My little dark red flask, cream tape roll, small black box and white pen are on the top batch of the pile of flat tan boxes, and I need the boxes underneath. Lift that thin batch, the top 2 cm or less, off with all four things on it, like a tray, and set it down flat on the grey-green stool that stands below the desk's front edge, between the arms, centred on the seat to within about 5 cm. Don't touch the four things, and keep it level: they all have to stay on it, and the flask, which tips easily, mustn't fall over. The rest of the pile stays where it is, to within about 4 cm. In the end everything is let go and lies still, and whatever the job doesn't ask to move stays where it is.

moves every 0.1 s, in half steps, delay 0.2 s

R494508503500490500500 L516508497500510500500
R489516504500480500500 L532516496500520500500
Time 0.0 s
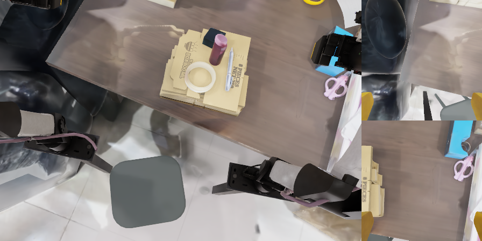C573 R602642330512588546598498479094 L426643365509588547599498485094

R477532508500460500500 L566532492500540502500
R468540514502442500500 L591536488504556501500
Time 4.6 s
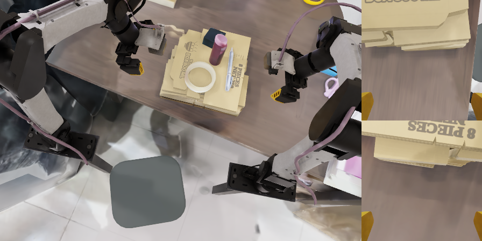C573 R582692335455589502507502600094 L490693353542590487473498404094

hold
hold
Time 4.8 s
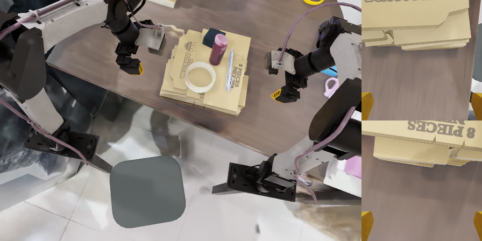C573 R582692335455589502507502600094 L490693353542590487474498404094

hold
hold
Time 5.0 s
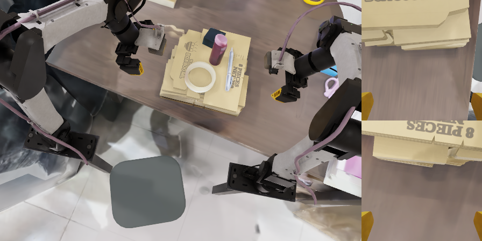C573 R582692335455589502507501600094 L490693353542590487474498404094

R488510510500504498500 L517512513500498502500
R476522523499510496500 L533522526501498504500
R465536529497516494500 L549534546501498508500
R462546523491524494500 L558544565502496510500
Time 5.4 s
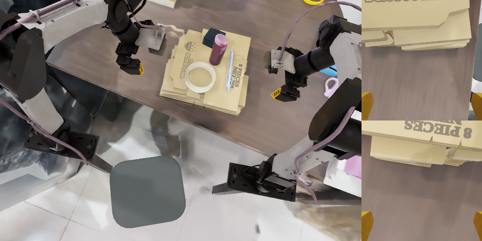C573 R581692337456590504506499600094 L491693353541590487473499404094

R465550510485526495500 L553540568504494509500
R469550506483526495500 L550534564504494509500
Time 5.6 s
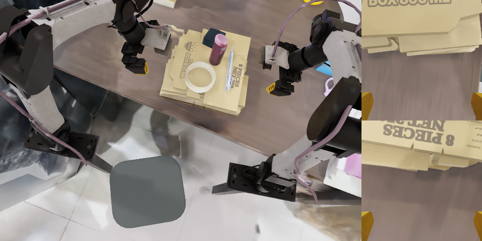C573 R579694342459591508508495600094 L495696355540591487473498404094

R474546505483526495500 L545530559503494508500
R478540500485522497500 L540528550501496506500
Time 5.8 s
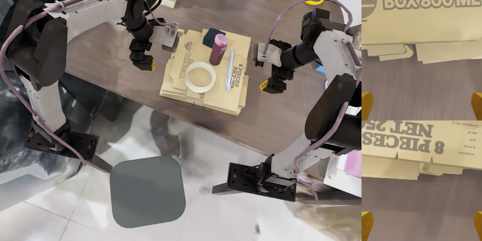C573 R576697344460591509511495599094 L498699359538592488474498404094

R478532490486518499500 L532524529501496506500
R475526484488514500500 L529518513
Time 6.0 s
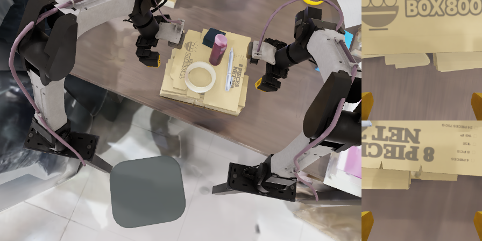C573 R574700347463592510517496599094 L502701364536593490475499403094

R475520476488510500500 L524512498
R479516471490508502500 L520508496
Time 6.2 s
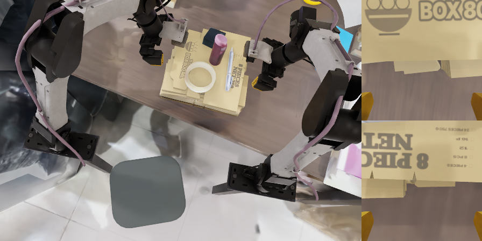C573 R572701348464593510520497598094 L504702365535593490475499403094

R484512470492506501500 L516506497
R487506472494506501500 L511506496
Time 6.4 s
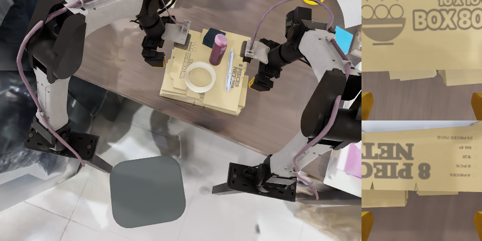C573 R570702348464593509521498598094 L505702364534593490475499403094

R487498476496504501500 L509504492
R485496474 L506504489
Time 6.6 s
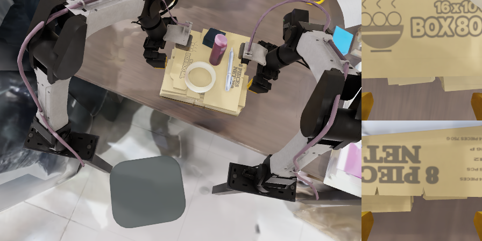C573 R569703346464593508521500598094 L506702363534593490475499403094

R483494473 L502502489
R483494475 L503496495
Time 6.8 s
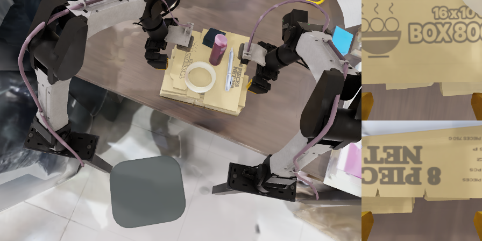C573 R569703346465593508522500598094 L507703362534593490475498403094

R484494477 L502492502
R488496478 L502492502
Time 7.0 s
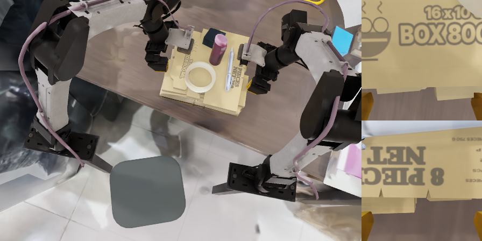C573 R569703346465593508522500598094 L507704361533594489476497403094

R488496480 L503492504
R488496480 L503492504
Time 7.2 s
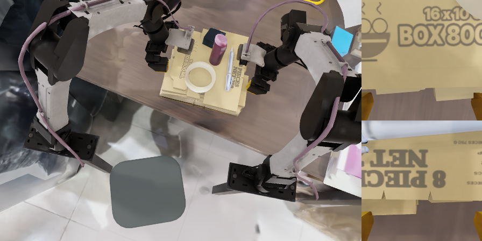C573 R568703345465593508522500598094 L507704361533594489476497403094

R488496480 L503492504
R491498483 L503492504
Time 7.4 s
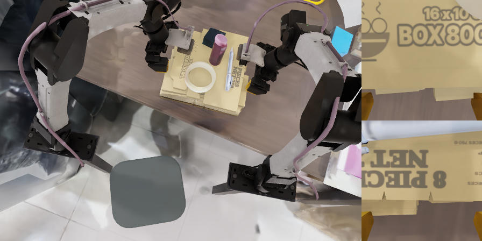C573 R568703345465593508522500598094 L507704360533594489476497403094

R494498491 L500494502
R495498497
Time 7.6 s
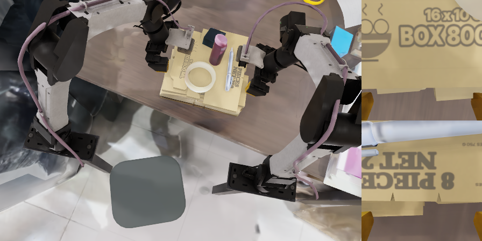C573 R568703344465593507522501597094 L507703361534594490476498403094

hold
hold
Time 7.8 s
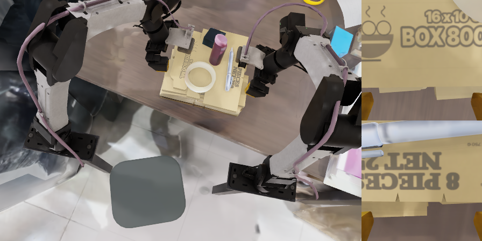C573 R567703343465593507523501597094 L507703361534594490476499403094

hold
hold
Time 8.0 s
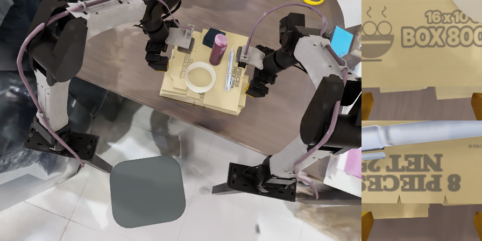C573 R567703343464593507523502597094 L507702361534594490476499403094

hold
R500496502 L502496500
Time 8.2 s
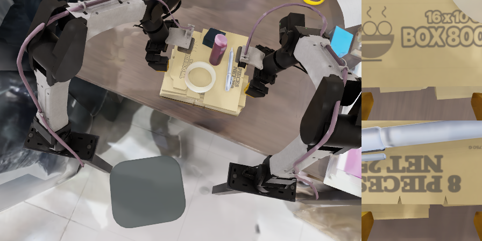C573 R567703343464593507523502597094 L507702361534594490476499403094

R498494502502502500500 L502492500502498498500
R494494503 L508492497
R490494502 L509492492
R484498501500500502500 L516496485498500498500
R478498502501500504500 L519498480495502497500
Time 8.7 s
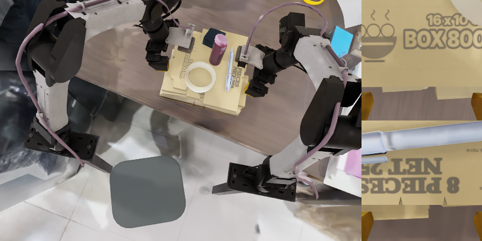C573 R566702343464593508523501597094 L508702361535593491477500403094

R460492503503496514500 L535492471492506489500
R446486506502494524500 L550482462489510482500
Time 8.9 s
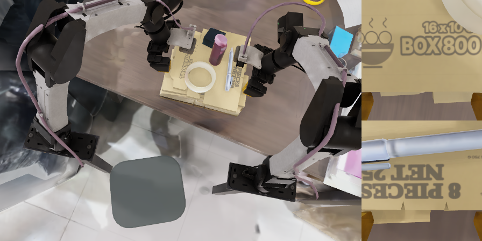C573 R565701343463593507523501597094 L509701360535593491477500403094

R428476507504490532500 L566472449485514474500
R410466506505488540500 L580462439482518467500
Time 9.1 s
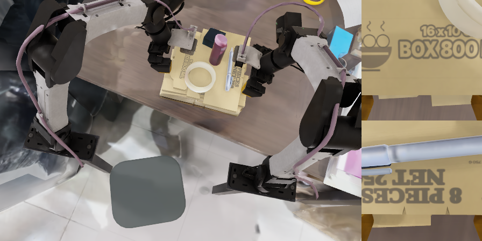C573 R564701343463593508523501597094 L509701359535593491477500403094

R408460507508486541500 L582454436483520464500
R406454507508486543500 L584444436483520460500
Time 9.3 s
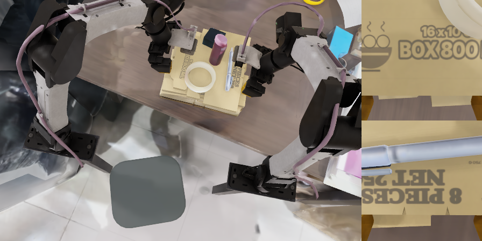C573 R564701343463593508523501597094 L510701359535593492477500403094

R403450503508486545500 L582438434483520460500
R403444501508486545500 L581434430483520460500
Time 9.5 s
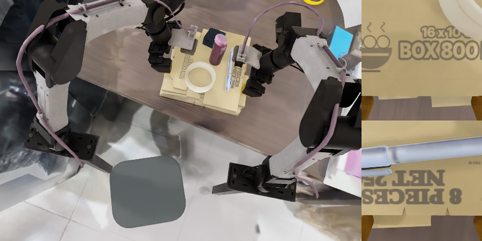C573 R564701343464593508524501597094 L510701359535593492478500403094

R399440492508486545500 L576430423483520460500
R398434484508486545500 L572426414481520461500
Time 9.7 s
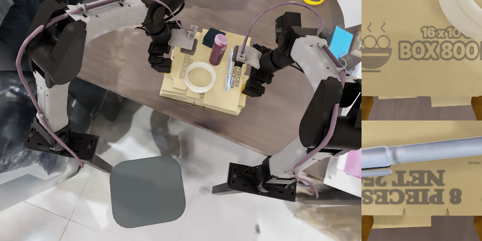C573 R564701343464593508524501597094 L509701359535593492478500402094

R394430477508486545500 L566420407481520461500
R395428472508486545500 L564416405481520461500
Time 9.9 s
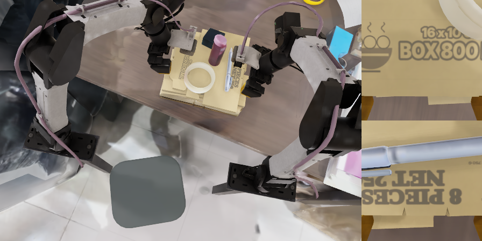C573 R563701342464593507523502597094 L509701358535594492478500402094

R399434484509486547500 L568422416483520460500
R402436485508486545500 L571424418482518458500
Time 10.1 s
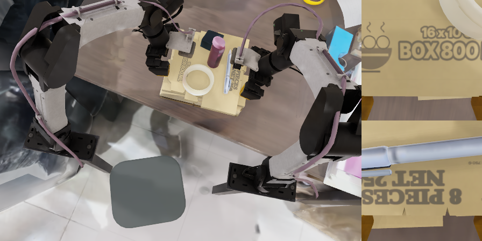C573 R562699339464593507523502597094 L507699355534594492478499402094

R404438485508486545500 L569428420480518459500
R403438483508488545500 L569430418480520459500
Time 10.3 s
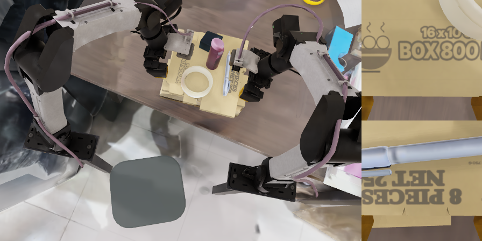C573 R561697337464593507523502597094 L506697353534594492478500402094

R406440489508488545500 L574430428480520459500
R409442490508486545500 L572432428481520461500
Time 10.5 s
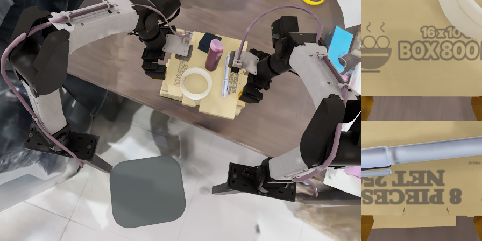C573 R560697336464593507523502597094 L505696351534594492479500402094

R409444490506486546500 L572434428481520461500
R408442488506486546500 L570434426481520461500
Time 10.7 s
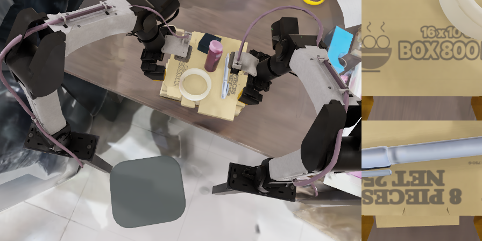C573 R559696334464593508523501597094 L505695351534594493478500402094

R409444492506486546500 L573436430481520461500
R409446494508486545500 L573436432481520461500
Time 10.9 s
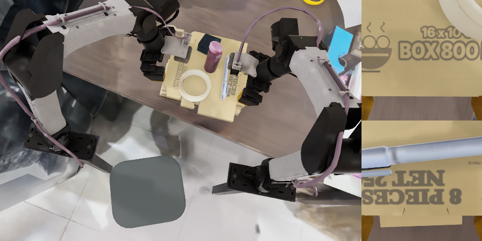C573 R559695333464593507523501597094 L504695349534594492478500402094

R409448494506484546500 L573438432481520461500
R412448496506484546500 L573440434481520461500
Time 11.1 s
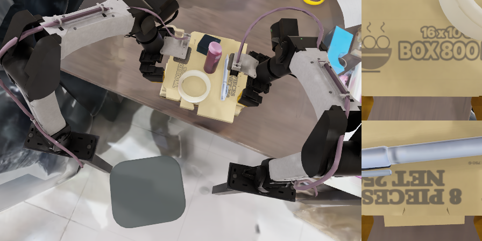C573 R559694333464593507523501597094 L504694349534594492478500402094

R413448500508486545500 L574440438480520459500
R413448502508486545500 L576440439480520459500
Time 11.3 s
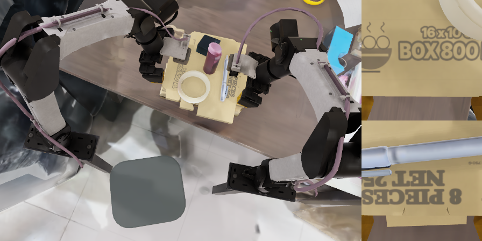C573 R558694332464593507523501597094 L504694348534594492478500402094

R415448501508486545500 L577440441481520461500
R415450503508486545500 L577442441481520461500
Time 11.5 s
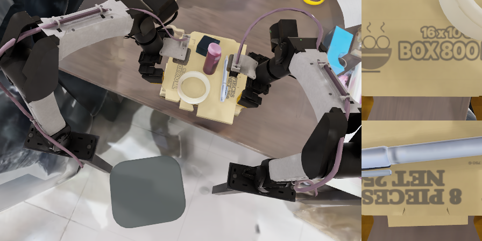C573 R558694332464593507523502597094 L504694348534594492479500402094

R415450503508486545500 L577442443480520459500
R415450503508486545500 L577442443480520459500
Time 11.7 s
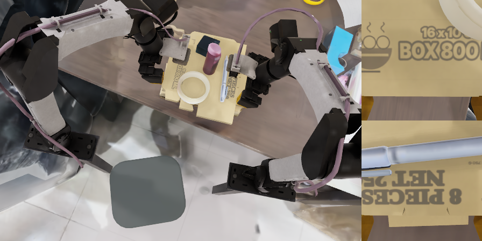C573 R558694331464593507523502597094 L503694347534594492479500402094

R415450503508486545500 L577442441480520459500
R414448506510484545500 L581440441482522458500
R412446508512484545500 L584438438484522456500
R409446504512484545500 L584436434484522454500
R404444499511484547500 L582434428482522455500
R401444492509484547500 L577432421482524455500
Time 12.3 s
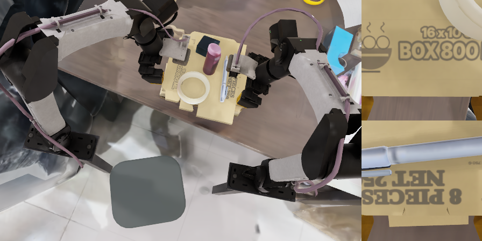C573 R558694331464593507523501597094 L503694347534594493479500402094

R400444486509484547500 L576430415482524455500
R394444477507484548500 L570430406480524455500
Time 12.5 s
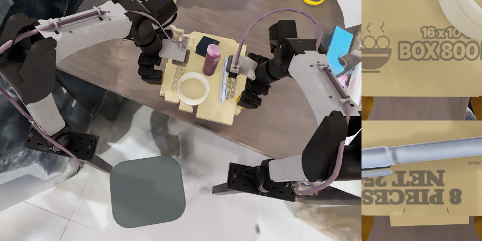C573 R558694331465593508522501597094 L503694346534594493479501402094

R393442469507484548500 L569428398480524455500
R387440458505486550500 L563428389478522455500
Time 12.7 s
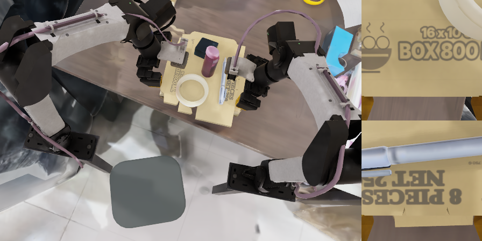C573 R557693329465593508522500598094 L502694344534594494479501402094

R383440448503486550500 L560426383478522455500
R379440439499488551500 L555426376475522454500
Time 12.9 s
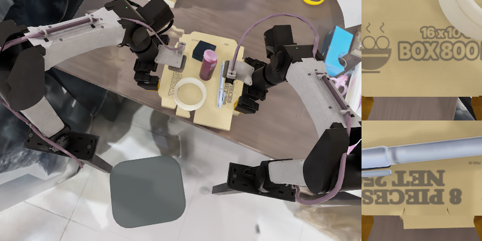C573 R555693327465594508521500598094 L501693342534594494479501402094

R378438431497488551500 L550428371473520454500
R377440425495490552500 L545430366472518456500
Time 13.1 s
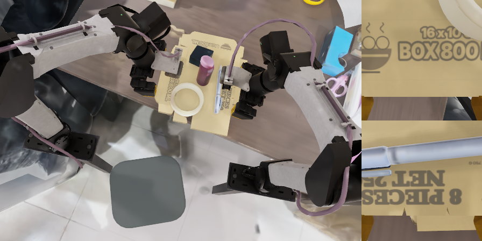C573 R553692321466594508521499598094 L498692336534594495480502402094

R378442423495490550500 L543430366472516458500
R388442443493492550500 L553432389472518458500
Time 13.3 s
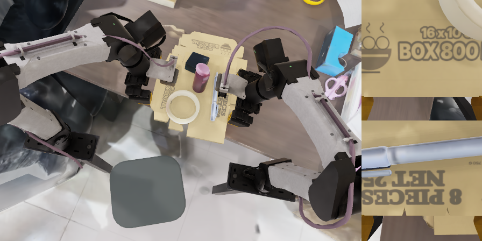C573 R550692317466594508521500598094 L495692332534594495480502402094

R390442443493494550500 L549432391472516458500
R389444437492494548500 L545434388472514458500
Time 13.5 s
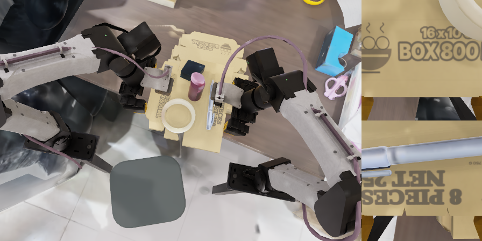C573 R546691309466594507520500598094 L491691324533594495481502402094

R392442444492494548500 L548432396472514458500
R395442446492496546500 L544432396474510460500
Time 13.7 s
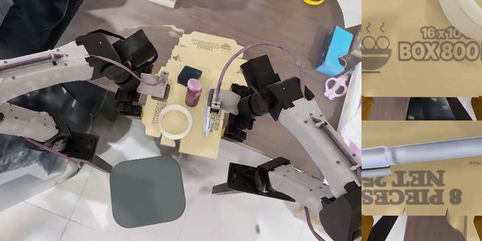C573 R544691304466594507520500598094 L489691319533594495481501402094

R394444442494498544500 L540438393475508464500
R400444453494500544500 L543438403475508464500
